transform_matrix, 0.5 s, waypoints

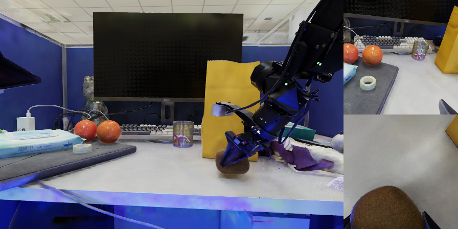R 338 -155 38, 39 47 -79, 76 -65 -1, 62. L 232 228 185, 93 -37 -5, -36 -92 16, 89. Camera -56 -20 158, 100 0 -6, 0 -100 1
right matrix: 0.520 0.759 0.392 0.338 0.595 -0.651 0.471 -0.155 0.613 -0.012 -0.790 0.038; gripper: 0.062
left matrix: 0.102 -0.357 0.929 0.232 0.127 -0.921 -0.368 0.228 0.987 0.156 -0.049 0.185; gripper: 0.089

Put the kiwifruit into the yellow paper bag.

right matrix: 0.518 0.719 0.463 0.340 0.532 -0.695 0.485 -0.158 0.670 -0.005 -0.742 0.168; gripper: 0.055
left matrix: 0.102 -0.357 0.929 0.232 0.127 -0.921 -0.368 0.228 0.987 0.156 -0.048 0.185
